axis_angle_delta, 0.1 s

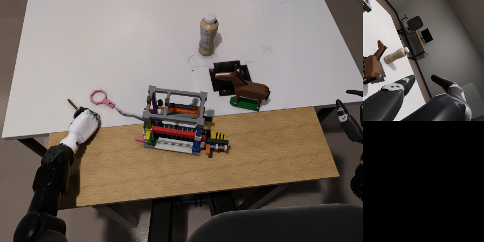R 427 -341 316, 85 52 -1, 25 -38 89, 23, tips -1 93 171, -1 138 178, -14 100 120, -32 100 120, -50 102 118. L 597 373 8, 80 35 -49, 46 -88 12, 31, tips -1 98 165, -5 145 174, 7 102 116, 26 106 115, 44 111 111. Camera 117 64 872, 44 -3 -90, -8 -100 0

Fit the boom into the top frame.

right position: 0.0 0.0 0.0; gripper: 2.9; thumb: 0.0 0.0 0.0; ring: 0.0 0.0 0.0
left position: -0.2 0.2 -0.4; rotation: 0.01 0.07 -1.00 0.5; gripper: 0.0; thumb: 0.0 0.7 -0.3; index: 0.1 -0.8 -0.2
